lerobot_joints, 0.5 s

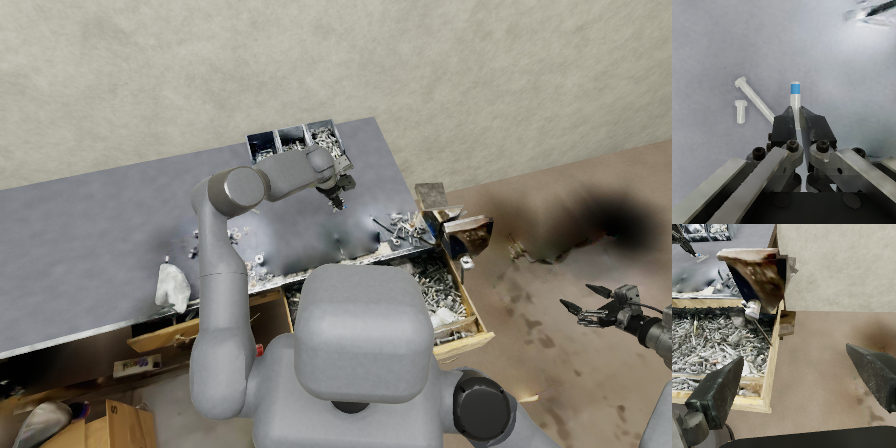R joints -126 39 111 94 40 -23 -75, 304 -565 233, 69 41 -59, 51 -86 0, 88. L joints -45 -82 112 -62 -99 32 26, 642 38 47, 18 -24 -95, -86 -51 -3, 7. Camera -120 31 1181, 52 1 -85, 6 -100 2
{"right_j1.pos": -126.2, "right_j2.pos": 39.4, "right_j3.pos": 110.8, "right_j4.pos": 93.6, "right_j5.pos": 40.4, "right_j6.pos": -22.8, "right_j7.pos": -75.0, "right_grip.pos": 100, "left_j1.pos": -45.3, "left_j2.pos": -81.6, "left_j3.pos": 111.7, "left_j4.pos": -61.9, "left_j5.pos": -99.4, "left_j6.pos": 31.9, "left_j7.pos": 26.2, "left_grip.pos": 8}

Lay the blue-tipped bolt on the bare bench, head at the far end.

{"right_j1.pos": -126.2, "right_j2.pos": 39.4, "right_j3.pos": 110.8, "right_j4.pos": 93.6, "right_j5.pos": 40.4, "right_j6.pos": -22.8, "right_j7.pos": -75.0, "right_grip.pos": 100, "left_j1.pos": -48.5, "left_j2.pos": -81.1, "left_j3.pos": 115.4, "left_j4.pos": -65.1, "left_j5.pos": -80.7, "left_j6.pos": 21.2, "left_j7.pos": 40.1, "left_grip.pos": 0}
